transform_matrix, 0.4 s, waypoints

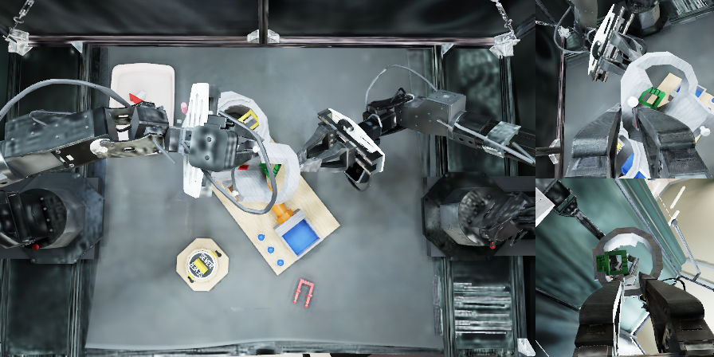R 92 -63 271, -47 87 14, -68 -46 58, 15. L 112 13 315, 3 -82 -57, -97 12 -23, 10. Camera 7 6 846, 10 -2 -99, 0 -100 2
right matrix: -0.569 -0.676 -0.469 0.092 -0.176 -0.457 0.872 -0.063 -0.803 0.579 0.141 0.271; gripper: 0.015
left matrix: -0.256 -0.966 0.029 0.112 -0.557 0.123 -0.821 0.013 0.790 -0.226 -0.570 0.315; gripper: 0.010

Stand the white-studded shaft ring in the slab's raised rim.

right matrix: 0.014 -0.795 -0.606 0.079 -0.207 -0.595 0.776 -0.071 -0.978 0.115 -0.173 0.223; gripper: 0.016
left matrix: -0.699 -0.714 -0.046 0.118 -0.518 0.548 -0.657 -0.008 0.494 -0.435 -0.753 0.303; gripper: 0.000
